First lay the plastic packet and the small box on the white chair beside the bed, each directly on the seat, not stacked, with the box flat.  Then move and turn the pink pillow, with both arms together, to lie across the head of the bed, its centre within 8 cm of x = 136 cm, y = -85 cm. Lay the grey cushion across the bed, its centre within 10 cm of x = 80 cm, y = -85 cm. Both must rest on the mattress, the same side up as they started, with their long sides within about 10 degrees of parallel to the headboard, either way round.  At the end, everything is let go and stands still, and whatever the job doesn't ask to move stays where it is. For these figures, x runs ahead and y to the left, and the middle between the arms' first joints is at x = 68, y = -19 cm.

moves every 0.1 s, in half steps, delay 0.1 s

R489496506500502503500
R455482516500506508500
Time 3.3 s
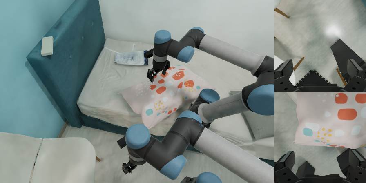C552 R527705432501600501581498559085 L499706308502600498582499557085

R402460537500512520500
R338436561500520534500
R271412584497528548500
R304426571495524541500
R260412587492526549500
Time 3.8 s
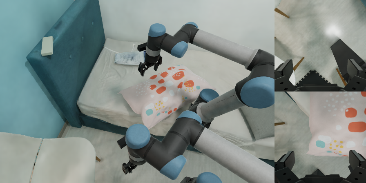C552 R506697440486599501585511551085 L499706308502600498582499557085

R320434565494520537500
R266418584491524548500
R212404600487526561500
R256422582488522551500
R212412595484522561500
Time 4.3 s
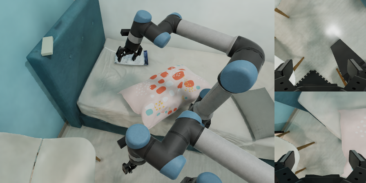C552 R471684453461592500585535539085 L499706308502600498582499557085

R286438567485514545500
R243432578481514555500
R307452557484510541500
R265446565478510552500
R236448568474508559500
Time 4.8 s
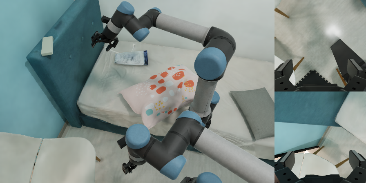C552 R439674464441580498576557529085 L499706308502600498582499557085

R283462553477504548500
R270468551474502553500
R276482543471498553500
R279494534468494556500
R296508523468490553500
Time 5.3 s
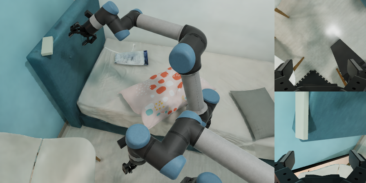C552 R400667473419557490555582517085 L499706308502600498582499557085

R327518512471488548500
R367526504477486539500
R407526499483488528500
R443522497489492517500
R468516495494494508500
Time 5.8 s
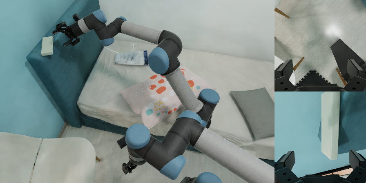C552 R378669475409536479535593509085 L499706308502600498582499557085

R483512497
R492510497
R494508497
R497508497
R497506497
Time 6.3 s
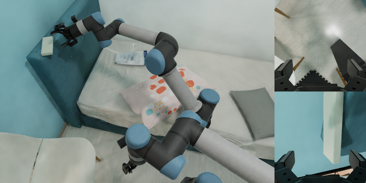C552 R376670475409534477533594509085 L499706308502600498582499557085

R499504499
hold
hold
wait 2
R497508500497502508500
R492516500496502516500
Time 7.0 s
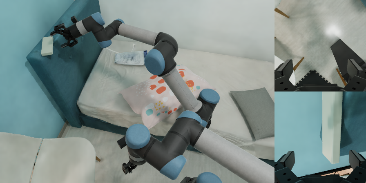C552 R376671475409534477533594509085 L499706308502600498582499557085

R486526500494502525500
R482536498491502531500
R482540498490500535500
R484538498491500531500
R483536497491500531500
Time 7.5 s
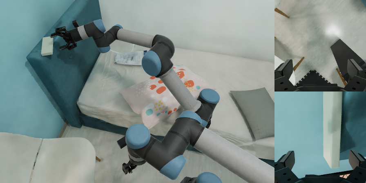C552 R373674475405522477521598505085 L499706308502600498582499557085

R480536497493500532500
R477536497493500532500
R480530497494500528500
R476524496494500520500
R475516494497500514500
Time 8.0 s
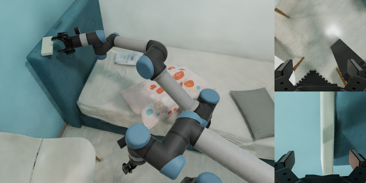C552 R370679474403505476505600501085 L499706308502600498582499557085

R470512493497500508500
R475508494
R482506496
R489504497
R493502499500502500460
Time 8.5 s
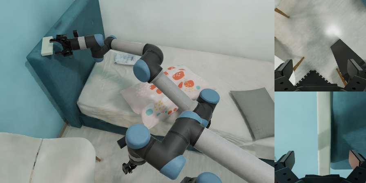C552 R367681473403500476500600500085 L499706308502600498582499557085

R494502500500502500460
R497502500500502500460
hold
R500500500500500500460
R500500500500500500460
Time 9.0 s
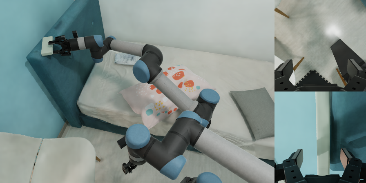C552 R366681473403500477500600500046 L499706308502600498582499557085

R500500500500500500460
R500500500500500500460
R500500500500500500464
R500500500500500500477
R500500500500500500486
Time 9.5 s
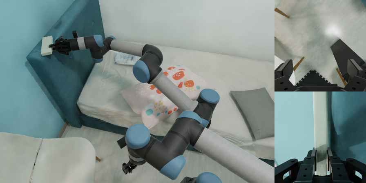C552 R366682473403500477500600500014 L499706308502600498582499557085

R499500499500500500486
R504490501500500500486
R510478502
R516468504
R520458506
R523454506
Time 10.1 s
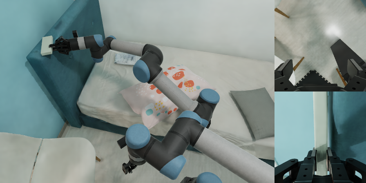C552 R366681473403501477501600500014 L499706308502600498582499557085

R524452507
R518460507
R515470507
R511478506
R508484506
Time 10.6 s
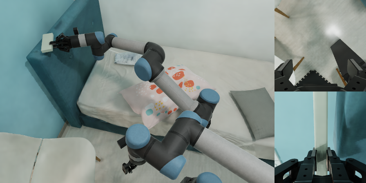C552 R369676473403501477501600500014 L499706308502600498582499557085

R507486504
R506486506
R504488504
R503492503
R501496501
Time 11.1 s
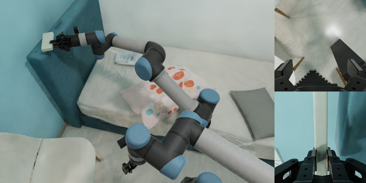C552 R369674474403500477500600500014 L499706308502600498582499557085

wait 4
R499502496
R494498489503498497490
R488496476506496492490
R481490460510492487490
R477484442514488480490
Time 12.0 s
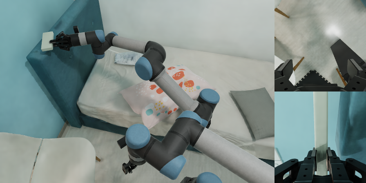C552 R369674473403502477502600501014 L499706308502600498582499557085

R474480425519484476490
R474476408521482473490
R479474392526478472490
R484474378527474471490
R494474366529468469490
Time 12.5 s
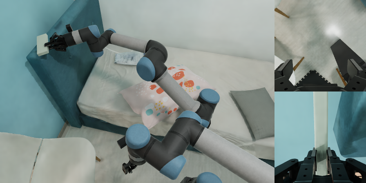C552 R365672463406517470514598510014 L499706308502600498582499557085

R504474356529464469490
R516476350529462469490
R527476350527460471490
R535476353524460473490
R542478360521460476490
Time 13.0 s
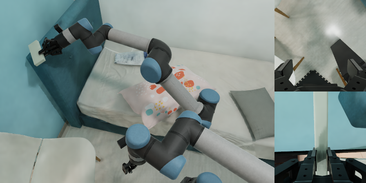C552 R366669443417537458527592528014 L499706308502600498582499557085

R547478370519462479490
R546480387516466485490
R542482406513472487490
R533486428509480492490
R522488451506486494490
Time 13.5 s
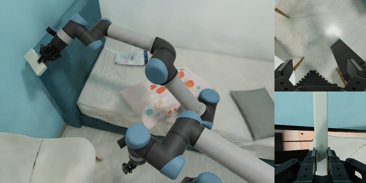C552 R373667424431550448530585542014 L499706308502600498582499557085

R513492470503492497490
R507494482
R503494489
R502494490
R500496492
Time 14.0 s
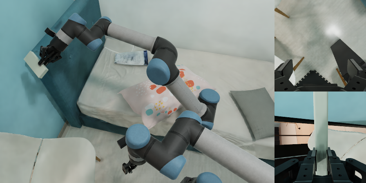C552 R375666421433552446530585544013 L499706308502600498582499557085

R500496494
R499496496
hold
hold
hold
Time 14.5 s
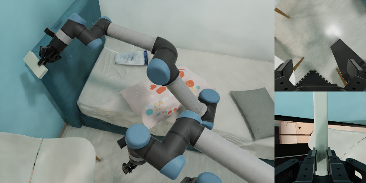C552 R375665420434552446530585544013 L499706308502600498582499557085

hold
R500504503
R500504503
R500504503
R500504503
R500504500
R497522494501498499490
R489574477504490496490
R481648446507478490490
R475738409511464486490
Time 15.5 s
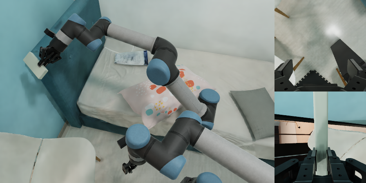C552 R374668419434552445529584545013 L499706308502600498582499557085

R480712416509468486490
R488776385511456483490
R495714409507466487490
R510778378509454483490
R512718404507464487490
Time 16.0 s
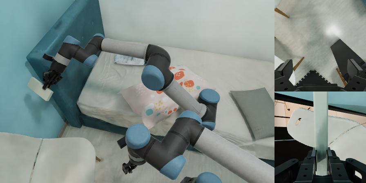C552 R372701406449559438526580555013 L499706308502600498582499557085

R534784369507452485490
R532722396504462487490
R557780363503450486490
R549716393503462489490
R578764368500452486490
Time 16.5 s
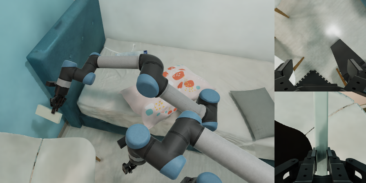C552 R376738389468564431518576562013 L499706308502600498582499557085

R565702397500464489490
R589736379499456487490
R572678407499466490490
R589696396497462491490
R594690399496464490490
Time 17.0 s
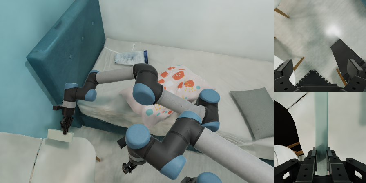C552 R387773372488566425508575565013 L499706308502600498582499557085

R586664413496468493490
R566620436497478494490
R543576461499486496490
R526542478500492497490
R514524489
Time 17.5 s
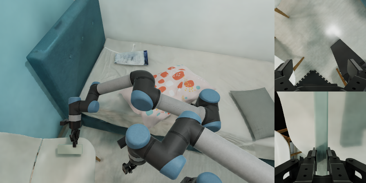C552 R397791362500565424502576565013 L499706308502600498582499557085

R509514492
R506512494
R504508496
R503506497
hold
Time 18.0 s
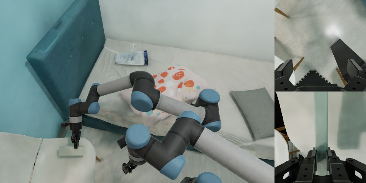C552 R398793361501565424501576565013 L499706308502600498582499557085

hold
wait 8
R500510500
R500522500
R501532499
R501542499
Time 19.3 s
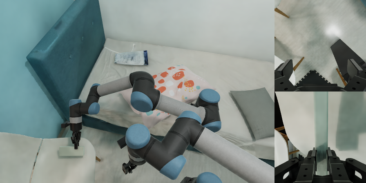C552 R398795361501565424502576565013 L499706308502600498582499557085

R503546497
R501544499
R501538499
R499528499
R499518499
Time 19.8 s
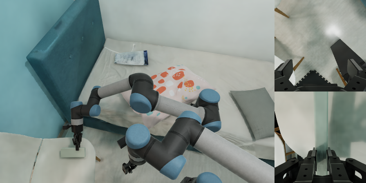C552 R399801360501565424502576565013 L499706308502600498582499557085

R499512499499500501525
R499506499499500501525
R499504499499500501525
R499504499500500500525
R500504500500500500518
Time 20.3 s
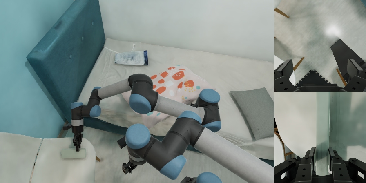C552 R398802360501565424502576565034 L499706308502600498582499557085

R500504500
R499500507
R498496516
R498492524
R500490531
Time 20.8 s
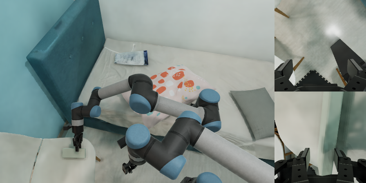C552 R399803361501565424502576565038 L499706308502600498582499557085

R500484537
R498480541
R498470541500500500509
R498464541500500500509
R497460540500500500509
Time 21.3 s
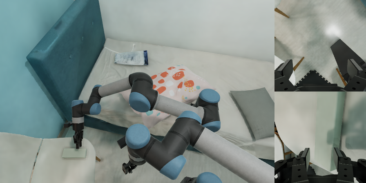C552 R399801366501564423502576564038 L499706308502600498582499557085

R498456538500500500530
R497452537501500501523
R497450537501500501521
R497454531501500501521
R498454530501500501527
